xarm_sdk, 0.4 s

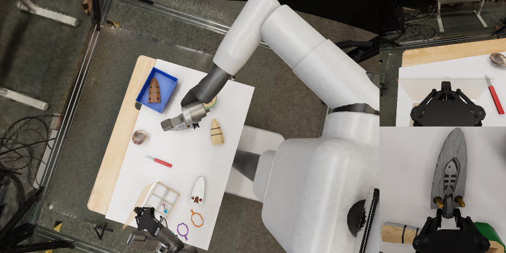R 338 -146 48, 1 0 -100, 58 -81 0, 25. L 463 261 180, 84 -21 -50, -24 -97 0, 0. Camera 325 -62 927, 2 -6 -100, -97 -25 -1
right.set_servo_cartesian([337.8, -145.6, 48.4, 179.7, -0.6, 35.8])
right.set_gripper_position(294)
left.set_servo_cartesian([462.8, 260.8, 179.8, 179.8, -59.9, -13.5])
left.set_gripper_position(0)

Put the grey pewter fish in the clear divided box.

right.set_servo_cartesian([334.3, -141.4, 85.5, 180.9, -1.3, 35.8])
right.set_gripper_position(0)
left.set_servo_cartesian([416.3, 247.4, 180.1, 169.7, -55.5, -5.6])
left.set_gripper_position(305)
